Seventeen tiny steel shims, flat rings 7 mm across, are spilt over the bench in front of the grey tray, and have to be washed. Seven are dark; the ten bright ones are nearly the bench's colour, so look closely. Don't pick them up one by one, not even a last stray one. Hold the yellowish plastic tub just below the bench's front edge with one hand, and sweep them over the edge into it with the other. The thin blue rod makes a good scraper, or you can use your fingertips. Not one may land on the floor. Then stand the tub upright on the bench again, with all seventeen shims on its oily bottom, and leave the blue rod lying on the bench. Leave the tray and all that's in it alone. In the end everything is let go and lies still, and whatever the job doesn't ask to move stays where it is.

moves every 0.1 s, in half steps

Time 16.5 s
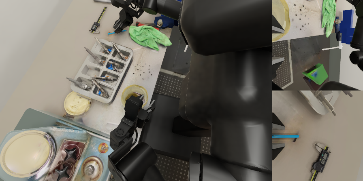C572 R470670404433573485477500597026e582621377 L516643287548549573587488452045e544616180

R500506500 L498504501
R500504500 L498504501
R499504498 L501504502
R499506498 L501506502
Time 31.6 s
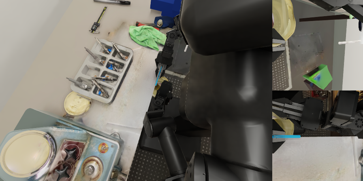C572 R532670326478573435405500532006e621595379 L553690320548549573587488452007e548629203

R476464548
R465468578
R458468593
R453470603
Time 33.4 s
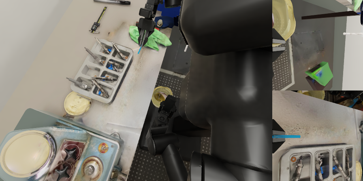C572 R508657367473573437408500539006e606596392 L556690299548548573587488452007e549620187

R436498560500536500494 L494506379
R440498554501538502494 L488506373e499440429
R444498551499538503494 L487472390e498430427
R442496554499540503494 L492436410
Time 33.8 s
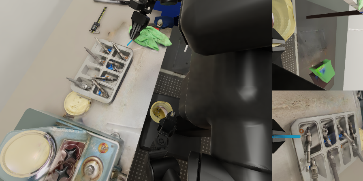C572 R496657379457573447422500563006e602601391 L553686277547549573587488452007e547607172

R442496554501540502494 L497398454
R444496553500538500494 L502382482
R444496551498538501494 L504370499
R443498549499538503494 L503372497
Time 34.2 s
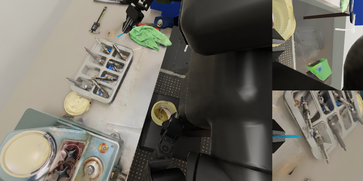C572 R484657391444573462444500583006e596607389 L553663274547549573587487453007e540592161

R443498549501538502494 L489380504e460428469
R443498549500538500494 L474388509e457440481
R444504545499536503494 L433436525
R447512542499534503494 L399480539
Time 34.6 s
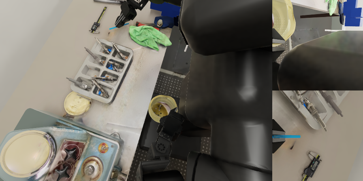C572 R474658401435573479469499595006e588613386 L545646276550549572586485451007e534586159

R465532527498522501494 L370496553504496505493
R477542514498512501494 L367494556504496505493
R493554504500506500494 L383496549502498506493
R497554497 L399494543504498505493e476572559
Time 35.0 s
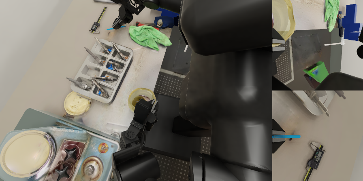C572 R469666405433572485477499597006e584617383 L522646285549549572586486451007e533603168

R502546495 L438506528e489548542
R503534497 L465518516
R500522500 L489520506
R500518500 L497518503
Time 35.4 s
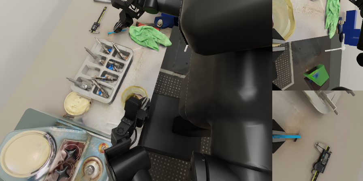C572 R470672404433573485477499597006e583618381 L515649288547549573587487452007e531609174

R499510498 L501508502
R501504497
hold
hold
R499500498500500500526 L500500500500500500540
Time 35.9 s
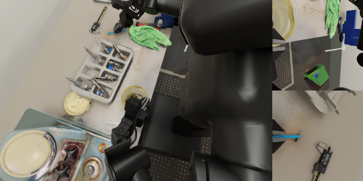C572 R470673404433573485477499597008e583618381 L515649288547549573587488452011e531609174

R499500498500500500526 L500500500500500500540
R500500500500500500521 L500500500500500500533
R500498500500500500506 L500498500500500500513
R500484500 L499480496
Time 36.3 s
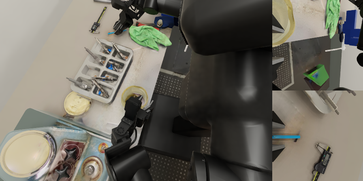C572 R470672404433573485477500597031e583618381 L515649288547549573587487452046e531608173

R500470500 L497462492
R507452502 L494448477
R514442504 L492442465
R527438510 L485448439
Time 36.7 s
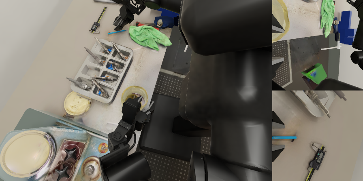C572 R472663404433573484477500597031e586617383 L514638283548548574587488452046e531602168

R538438512 L481458420
R536452511 L483474426e516428454
R528464507 L489484443e519448470
R516482503 L498492471
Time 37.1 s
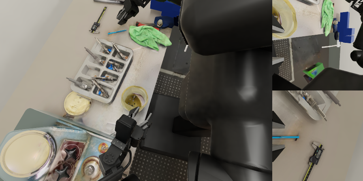C572 R478654406433572485477499597031e591614384 L511632271547548574587488452046e533590160

R505494502 L501502489
hold
hold
hold
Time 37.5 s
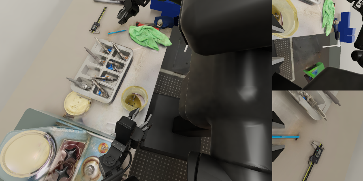C572 R478654406433572485477499597031e591614384 L511632270547549573587488452046e533589160

hold
hold
hold
hold
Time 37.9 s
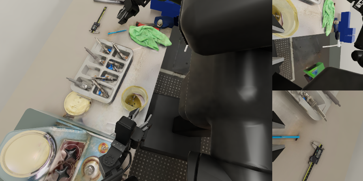C572 R478654406433572485477499597031e591614384 L511632270547549573587488452046e533589160

hold
hold
hold
hold
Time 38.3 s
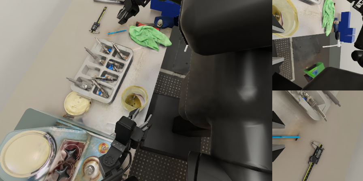C572 R478654406433572485477499597031e591614384 L511632270547549573587488452046e533589160

hold
hold
hold
hold
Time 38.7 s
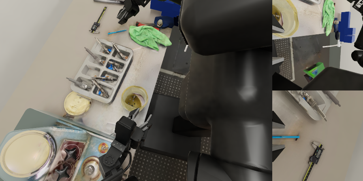C572 R478654406433572485477499597031e591614384 L511632270547549573587488452046e533589160

done
